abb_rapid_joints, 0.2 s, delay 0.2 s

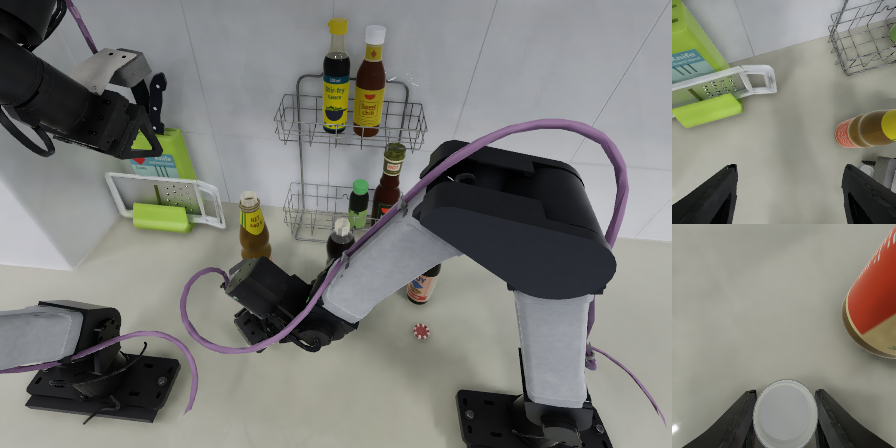R joints 79 115 53 13 17 18, 137 128 15, 41 56 -72, 82 -58 1, 29. L joints -4 53 75 -75 8 10, 210 272 305, 58 -18 -80, -29 -96 0, 56. Camera -170 -30 548, 72 4 -69, 9 -100 4
T_ROB_R: MoveAbsJ [78.8,115.1,53.2,13.4,16.6,17.5], vmax, fine, tool0;
T_ROB_R: g_MoveTo 29.3;
T_ROB_L: MoveAbsJ [-3.8,53.3,74.8,-74.9,8.0,10.4], vmax, fine, tool0;
T_ROB_L: g_MoveTo 55.6;

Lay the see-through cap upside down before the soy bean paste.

T_ROB_R: MoveAbsJ [78.9,115.0,53.2,12.6,16.7,18.1], vmax, fine, tool0;
T_ROB_R: g_MoveTo 10.8;
T_ROB_L: g_MoveTo 56.2;
